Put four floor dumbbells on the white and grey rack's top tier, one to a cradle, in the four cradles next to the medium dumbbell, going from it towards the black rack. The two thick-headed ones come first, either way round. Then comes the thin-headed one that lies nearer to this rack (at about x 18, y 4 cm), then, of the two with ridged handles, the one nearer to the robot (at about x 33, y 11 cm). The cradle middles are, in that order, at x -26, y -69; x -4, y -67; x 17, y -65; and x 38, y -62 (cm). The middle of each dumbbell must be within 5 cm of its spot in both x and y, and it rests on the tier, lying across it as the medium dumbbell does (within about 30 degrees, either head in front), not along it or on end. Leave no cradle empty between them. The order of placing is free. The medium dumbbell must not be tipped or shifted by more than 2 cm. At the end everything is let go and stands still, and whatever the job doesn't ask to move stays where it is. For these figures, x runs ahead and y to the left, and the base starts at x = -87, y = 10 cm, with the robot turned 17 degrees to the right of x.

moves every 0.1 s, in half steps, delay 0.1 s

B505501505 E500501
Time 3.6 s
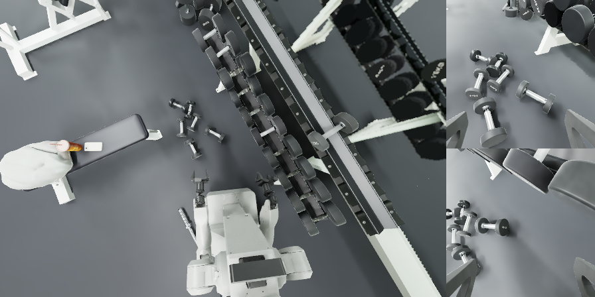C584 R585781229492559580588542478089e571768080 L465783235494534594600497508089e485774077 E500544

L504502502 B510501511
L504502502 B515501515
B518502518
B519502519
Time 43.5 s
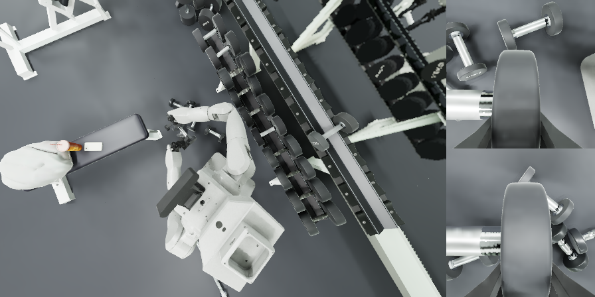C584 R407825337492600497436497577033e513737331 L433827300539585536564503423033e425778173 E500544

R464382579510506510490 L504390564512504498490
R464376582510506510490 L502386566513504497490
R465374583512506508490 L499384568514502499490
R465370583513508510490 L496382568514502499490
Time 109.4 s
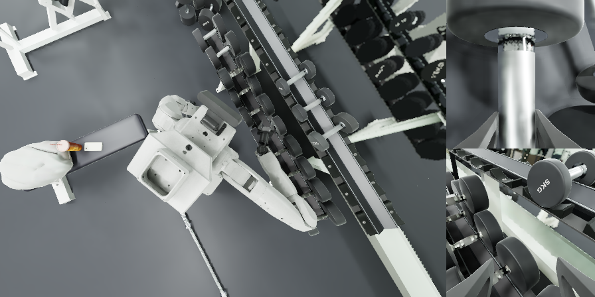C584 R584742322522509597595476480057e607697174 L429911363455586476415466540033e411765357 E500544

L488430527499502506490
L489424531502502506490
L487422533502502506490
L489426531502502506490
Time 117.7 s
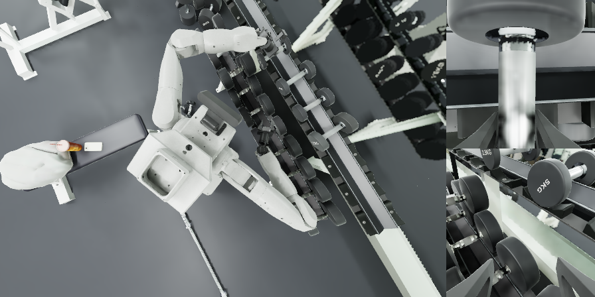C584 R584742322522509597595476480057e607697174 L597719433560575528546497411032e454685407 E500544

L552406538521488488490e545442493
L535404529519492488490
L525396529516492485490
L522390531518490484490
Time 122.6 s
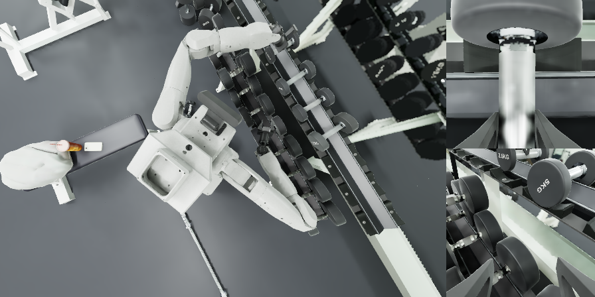C584 R584742322522509597595476480057e607697174 L608720443557576531547501412032e471681403 E500544

L505484496
L501502494
L499510493
L498502494
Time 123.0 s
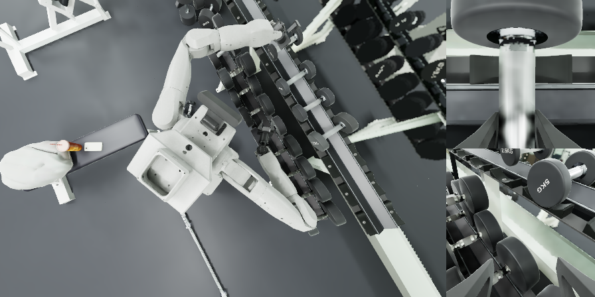C584 R584742322522509597595476480057e607697174 L609717443558575532547501412032e471680403 E500544

L496492495
L491488492
L487490490
L480490488e473484508
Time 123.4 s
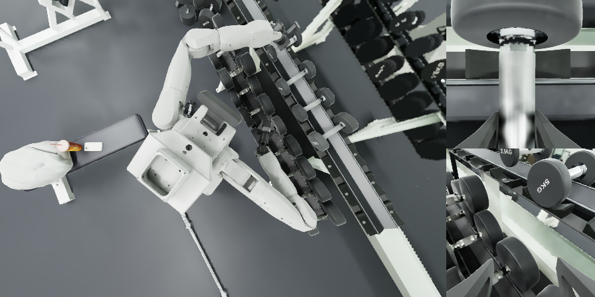C584 R584742322522509597595476480057e607697174 L608718441557576530547501411032e470680403 E500544

L478492484e469484509
L478492492
L482496494
L490506500
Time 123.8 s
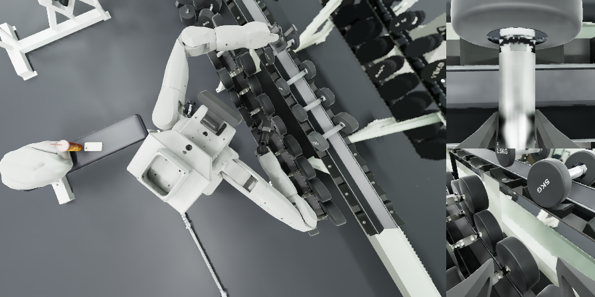C584 R584742322522509597595476480057e607697174 L604718438557576530546500411032e466679405 E500544

L497516502
L505528506
L508538507
L508544507
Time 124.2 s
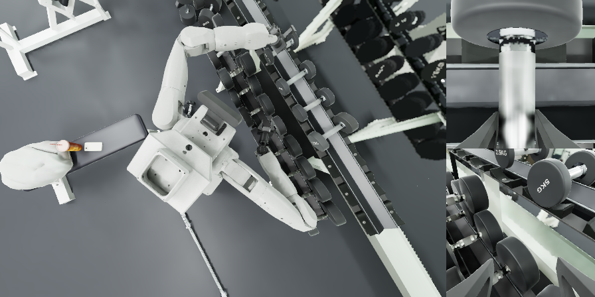C584 R584742322522509597595476480057e607697174 L604722439557576531547501412032e466681405 E500544

L510544503
L511536501
L511530501
L503540498498500501490
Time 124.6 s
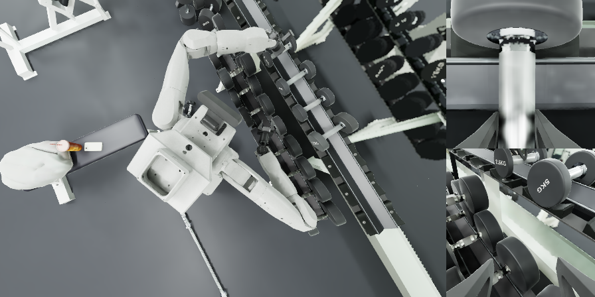C584 R584742322522509597595476480057e607697174 L605728439557576531547500412032e467683404 E500544

L493554495497500505490
L485568491493502511490
L477588487491502515490e500544497
L479584486493502513490e500542497
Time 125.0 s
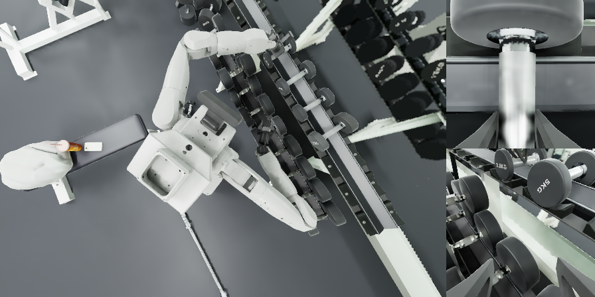C584 R584742322522509597595476480057e607697174 L606729439557576529547499412032e468684404 E500544

L479582486494502515490
L479578486495502514490
L479578486495502514490
L482578486494502512490
L479578486494502512490
L480578488495502514490
L480578488495502514490
L480578488495502514490
L480578488495502514490
L467606477490502520527
L457636470487504528527
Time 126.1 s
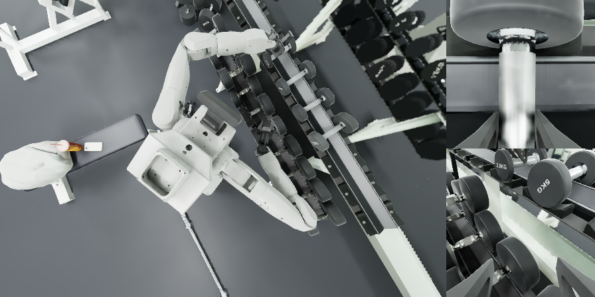C584 R584742322522509597595476480057e607697174 L606729439558576530547499412034e467686404 E500544

L455612469487506525524
L454594467487506525506
L452546471490504520500
L452510474494502518500
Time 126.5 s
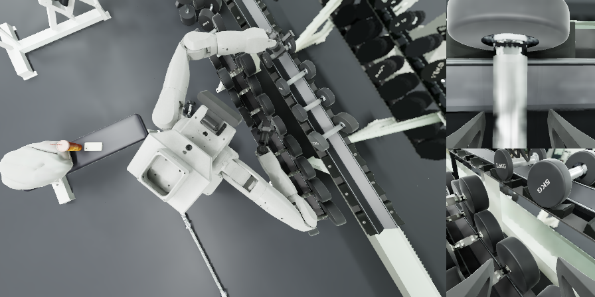C584 R584742322522509597595476480057e607697174 L605725438558576529547499412057e465683404 E500544

L443468466488502507500
L432452459480502498500
L405490440479502496500
L384532433480498498500
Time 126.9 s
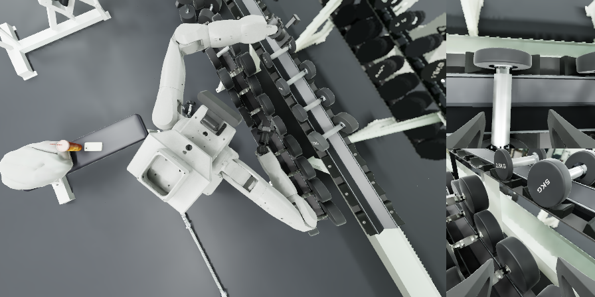C584 R584742322522509597595476480057e607697174 L597690431571565528547486413057e452677407 E500544

L374598416480500503500
L370642408479500509500e371566504
L369678404481500515493e378578496
L369700404481502518493
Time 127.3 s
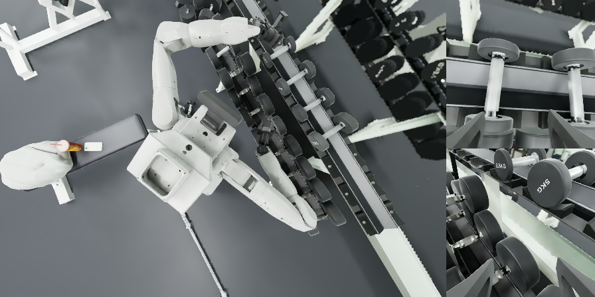C584 R584742322522509597595476480057e607697174 L578692417576558528549477416053e431681408 E500544

L376710409482502522495
L381710415483502524500
L386706416483502524500
L387706413484502525500e414574471
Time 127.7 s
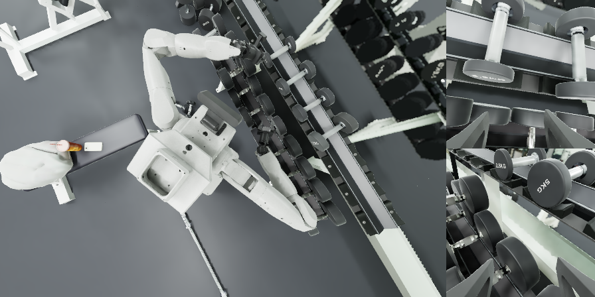C584 R584742322522509597595476480057e607697174 L561710405576558529552473419050e412690405 E500544

L384710416484500528500e416572467
L381716410483500526500
L380716408483502526500
L381710413484502528500
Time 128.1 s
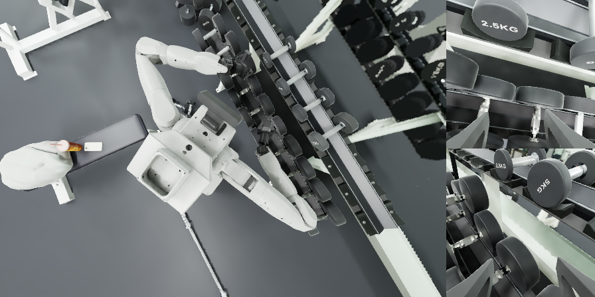C584 R584742322522509597595476480057e607697174 L545731396574559533556473422050e399697399 E500544

L382702414484500528500
L381702413482500529500
L378704412482500529500
L377702414482498529500e435550449
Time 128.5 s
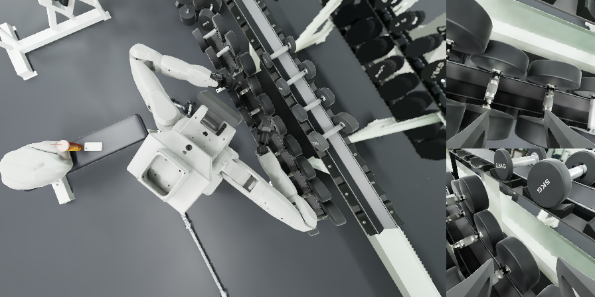C584 R584742322522509597595476480057e607697174 L532749390571561536561474425050e389701394 E500544

L374698413482498532500e438552447
L367708408482496532500e439552444
L353728399480496533500e436550441
L339740397480494536500e435548436
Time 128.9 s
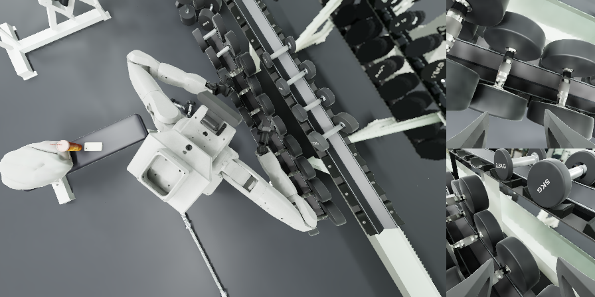C584 R584742322522509597595476480057e607697174 L520767386566563540566475429050e381707387 E500544

L330746396480492536500e438546437
L325750396480492539500e441546437
L319754398481490540500e446546438
L313758397479490542500e452548439
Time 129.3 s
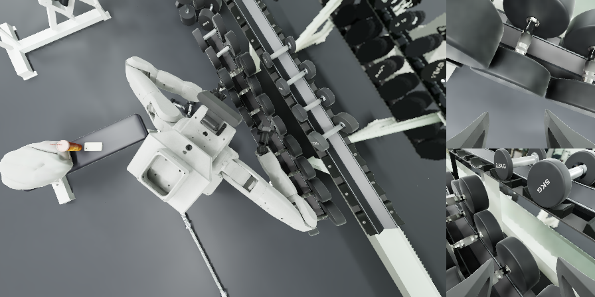C584 R584742322522509597595476480057e607697174 L509785384561566543572478434050e376712382 E500544

L309758398479488542500e458550439
L304758399478488543500e462550441
L305754403479486544500e469554443
L307748405479486544500e475556446
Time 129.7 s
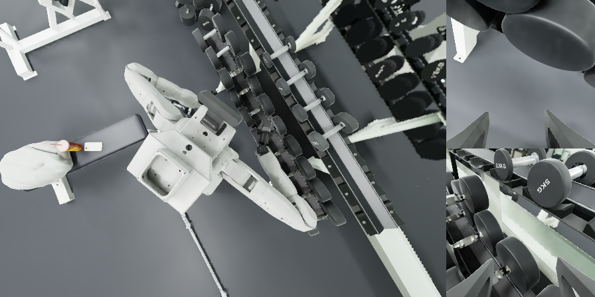C584 R584742322522509597595476480057e607697174 L490812384548573549581485443050e372719376 E500544

L309740408479486544500e482558448
L314728412477486546500e487558451
L326706417476488544500
L344682421475490540500
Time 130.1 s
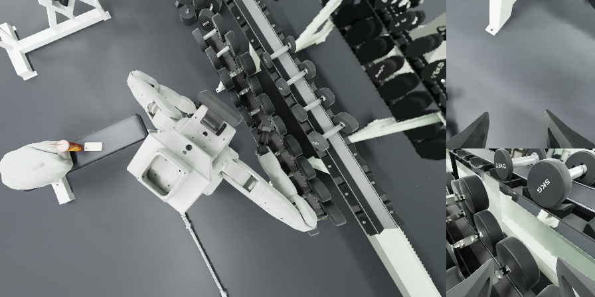C584 R584742322522509597595476480057e607697174 L468843386528580553590497456050e372727371 E500544

L353666429477490538500
L357660434478488537500
L355658441477486538500
L354656439474486541500e511558456
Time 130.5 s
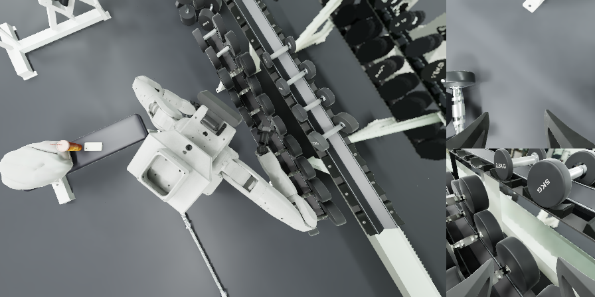C584 R584742322522509597595476480057e607697174 L454861393513582556594507468050e376735368 E500544

L355650451475486542500e516560455
L354648449475484542500
L358638438472486539500
L378620441473488534500
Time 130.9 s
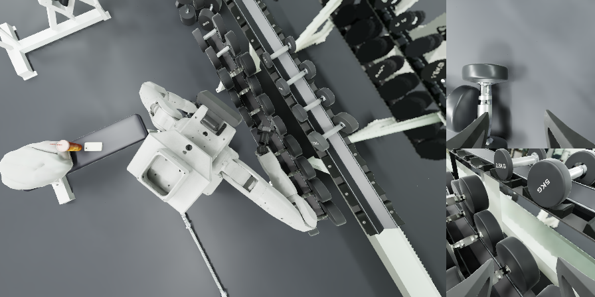C584 R584742322522509597595476480057e607697174 L437881407488584554596524485050e383745364 E500544

L398594435475494530500
L411578425475498527500
L429562409475502520500
L438552401477504516500
